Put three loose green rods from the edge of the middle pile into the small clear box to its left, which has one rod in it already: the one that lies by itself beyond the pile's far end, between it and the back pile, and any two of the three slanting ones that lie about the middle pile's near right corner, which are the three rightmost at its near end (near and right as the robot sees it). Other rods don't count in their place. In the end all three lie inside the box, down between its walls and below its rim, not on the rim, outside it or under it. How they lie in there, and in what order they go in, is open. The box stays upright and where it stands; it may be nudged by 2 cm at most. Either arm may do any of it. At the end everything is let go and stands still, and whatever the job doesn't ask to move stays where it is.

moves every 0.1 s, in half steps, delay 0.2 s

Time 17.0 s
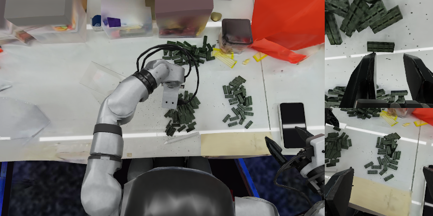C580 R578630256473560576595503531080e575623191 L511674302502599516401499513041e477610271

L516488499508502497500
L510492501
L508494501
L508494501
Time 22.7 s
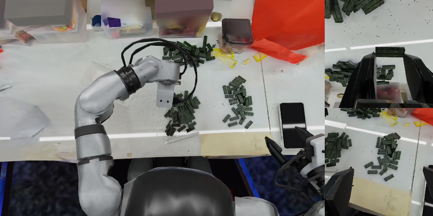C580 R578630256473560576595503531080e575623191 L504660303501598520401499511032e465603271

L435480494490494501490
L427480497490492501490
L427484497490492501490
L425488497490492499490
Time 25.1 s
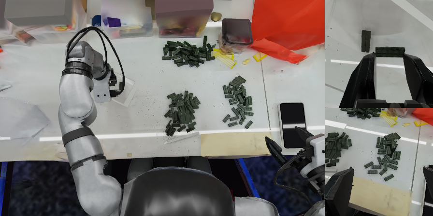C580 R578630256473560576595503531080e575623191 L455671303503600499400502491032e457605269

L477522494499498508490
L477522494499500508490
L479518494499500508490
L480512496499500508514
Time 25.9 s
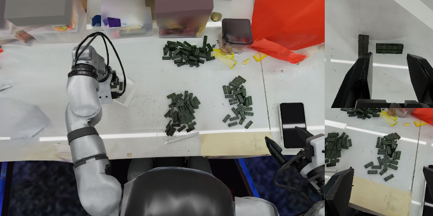C580 R578630256473560576595503531080e575623191 L455675303502600499400502491040e459608269

L481504494497500508500
L480500498499498506500
L490500499
L494500499
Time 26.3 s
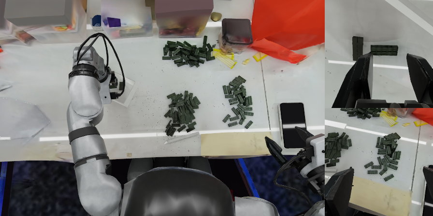C580 R578630256473560576595503531080e575623191 L453675303500600498400500491039e460608269

hold
hold
hold
L502476502
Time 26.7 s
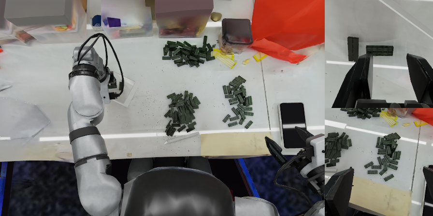C580 R578630256473560576595503531080e575623191 L452675302499600498400499490039e459607269

L502454502
L506426499e453454488
L514414497e461450488
L526418494
L529432489498500496500
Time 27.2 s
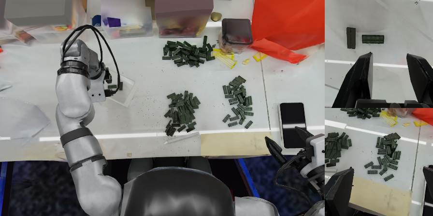C580 R578630256473560576595503531080e575623191 L450663303497600499401497489039e455602268

L554454477497496494500
L580464470497494490500
L576478473497494488500
L577490469495494490500
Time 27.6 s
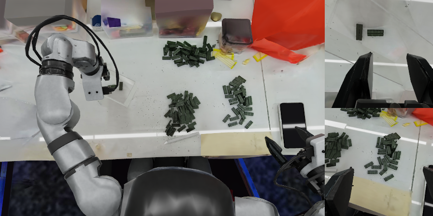C580 R578630256473560576595503531080e575623191 L454653300494600499401494487039e448597265

L577494467497490492500
L587496460497490492500
L566496474497492492500
L562498474499492494500
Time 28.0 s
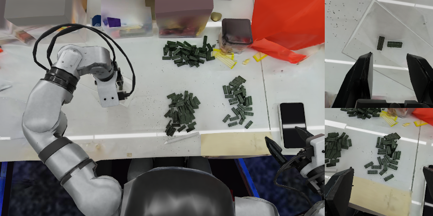C580 R578630256473560576595503531080e575623191 L466653294497600496402496483039e444596262

L570498471499490494500
L585500460497490494500
L560498474497492494500
L560500472497492494500
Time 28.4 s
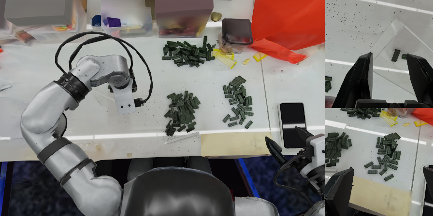C580 R578630256473560576595503531080e575623191 L475654290497600495402496479039e444596262

L567502470497490494500
L582504458497490494500
L558500473499492494500
L556502473497490494500
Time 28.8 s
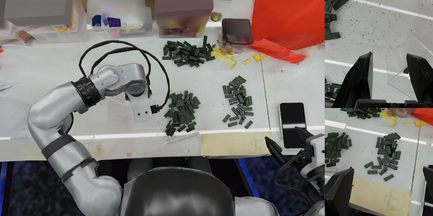C580 R578630256473560576595503531080e575623191 L485655285498600494403497475039e447597264

L563506468497490494500
L578510459495490494500
L554506471498490496500e536500517
L554508471498490496500e540502516
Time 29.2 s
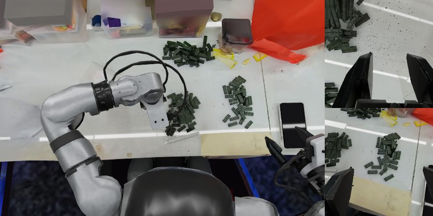C580 R578630256473560576595503531080e575623191 L497657278499600493404497471039e453598268

L559514466496488496500
L574518457495488494500
L550510473497490494500
L550512473497490494500
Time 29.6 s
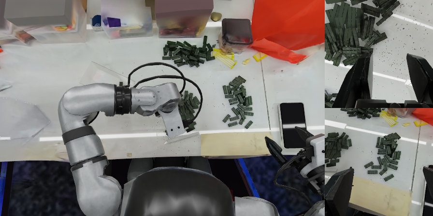C580 R578630256473560576595503531080e575623191 L505660274499600492406497467039e461600270

L557516469495490494500
L567520464495490494500
L550514477496488496500
L541512482496490496500
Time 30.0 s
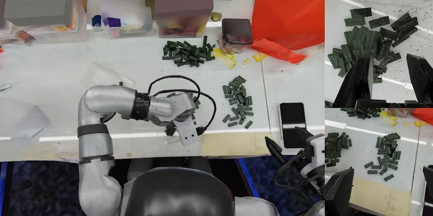C580 R578630256473560576595503531080e575623191 L516664268500600492407497463039e471604272

L537510483496492496500
L533510483498494496500
L529506483498494496500
L525504486497496494500
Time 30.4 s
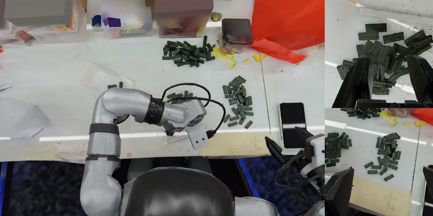C580 R578630256473560576595503531080e575623191 L521667265500600491409497460039e477607271

L523502488495496494500
L521502488495496494500
L523502486496496496500
L523502486496498496500
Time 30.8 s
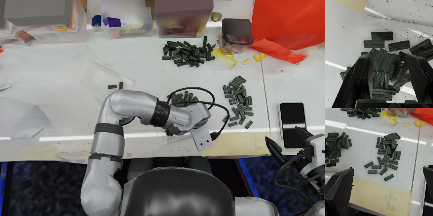C580 R578630256473560576595503531080e575623191 L524668264501600491409497458039e480608271

L519500488
L513498489495498494500
L511496489495498494500
L509496489497500494500
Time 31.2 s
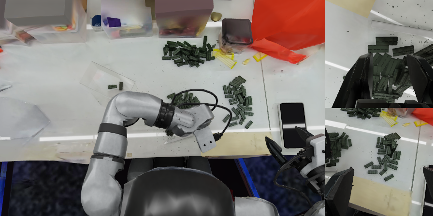C580 R578630256473560576595503531080e575623191 L526669264501600491410497457039e482609270

L509494491
L509494489
L509494493
L506496495
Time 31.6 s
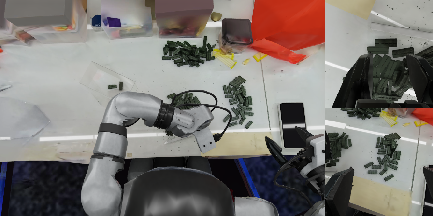C580 R578630256473560576595503531080e575623191 L526669263502600491410498457039e482610270

L504498498
hold
hold
hold
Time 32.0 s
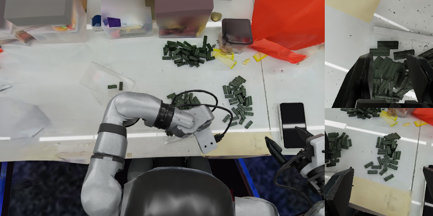C580 R578630256473560576595503531080e575623191 L527669262503599490410498457039e482610270

L500506498
L500512498498498500500
L500516498
L498518500
L498514502
L498514502
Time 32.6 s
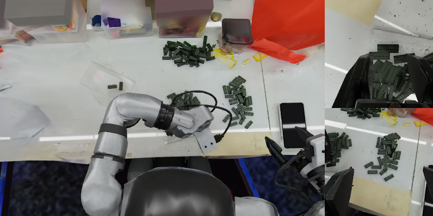C580 R578630256473560576595503531080e575623191 L527671262503599489410498455039e482611270

L498516504
L498518504
L498516504
L498518504
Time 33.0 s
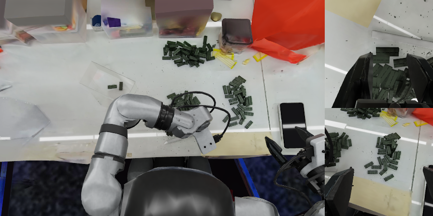C580 R578630256473560576595503531080e575623191 L527673261503599488411498455039e482613269

L498518504
L498516504
L498512504
L498512502
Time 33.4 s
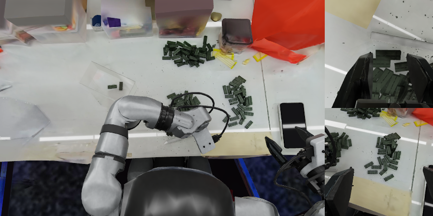C580 R578630256473560576595503531080e575623191 L527676261503599488411498455039e482614269

L498512502
L498512502
L498510504
L500500500500500500500
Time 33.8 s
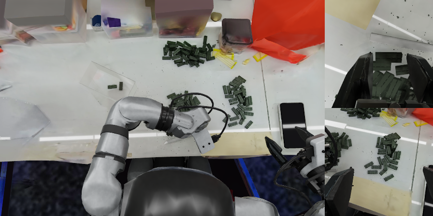C580 R578630256473560576595503531080e575623191 L527677261503599489411498455039e482615268

L500500500
hold
hold
L498502500500500500462
L498502502500500500462
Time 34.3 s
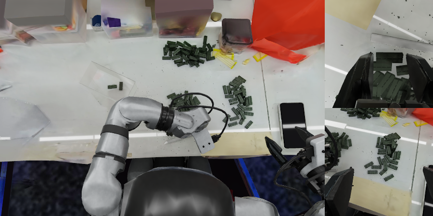C580 R578630256473560576595503531080e575623191 L527677261504599489410498456038e482615268

L498500500500500500470
L500500500500500502470
L500500500500500500470
L500494500
L502484496
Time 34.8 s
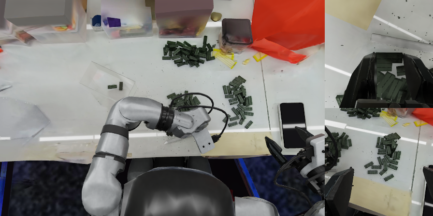C580 R578630256473560576595503531080e575623191 L527677261504599488410498455031e482615268

L503468494
L503456494
L501444492
L501434494
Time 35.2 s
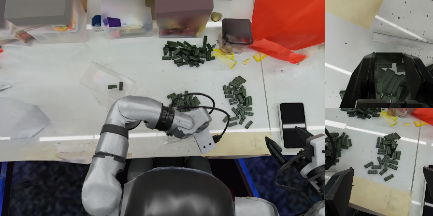C580 R578630256473560576595503531080e575623191 L527673261504599490410499456031e482613269

L502454496
L501478494
L500494496
L500496500
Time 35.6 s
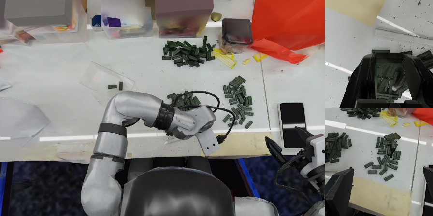C580 R578630256473560576595503531080e575623191 L528666261504599489410499456031e482609270

hold
hold
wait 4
L479486510502508502490
L460472520502516502490
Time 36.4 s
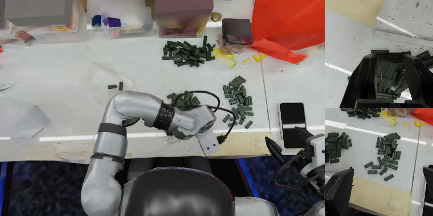C580 R578630256473560576595503531080e575623191 L528665261504599489410499455031e481607271

L444466525502524502490
L440468522500530500490
L444472521500528500490
L442476522502530500490
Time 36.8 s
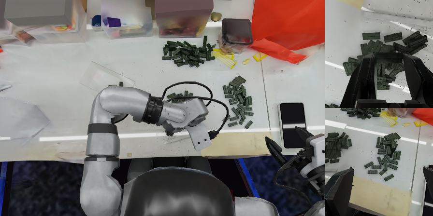C580 R578630256473560576595503531080e575623191 L518660266502600490407498464031e473603272

L440478526502532500490
L435480530504532500490
L458488520502524502490
L456492522504522502490
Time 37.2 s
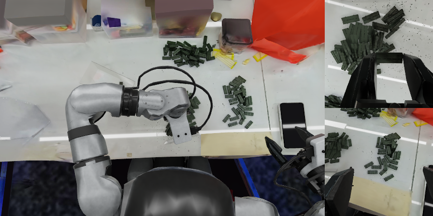C580 R578630256473560576595503531080e575623191 L508656271501600490403499477031e462599271

L444492529504524502490e462478483
L427492539504528502490e454476478
L452496523502522500490
L452500521500522500490
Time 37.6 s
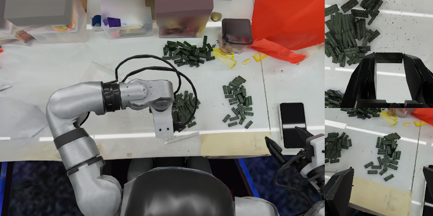C580 R578630256473560576595503531080e575623191 L499653276499600492400498490031e455596268

L442500527502524500490
L427498539504526502490
L450502525502520502490
L448504523500520502490
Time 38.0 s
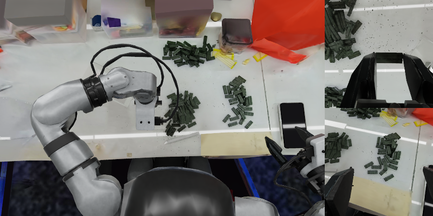C580 R578630256473560576595503531080e575623191 L489652281499600494400499504031e449594265

L438504528500522500490
L423504537502526502490
L446502525502518502490
L446506523502518502490
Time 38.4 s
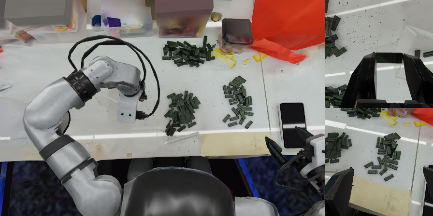C580 R578630256473560576595503531080e575623191 L479652286498600496402499518031e446593263

L438510528500520500490
L433510530502520502490
L436516528502520502490
L442524527502520502490
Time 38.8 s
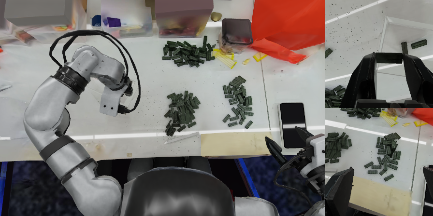C580 R578630256473560576595503531080e575623191 L468653292499600498405499532031e446596263

L456544520502514504490
L467556515505508506490
L485544507
L495538509e502502502
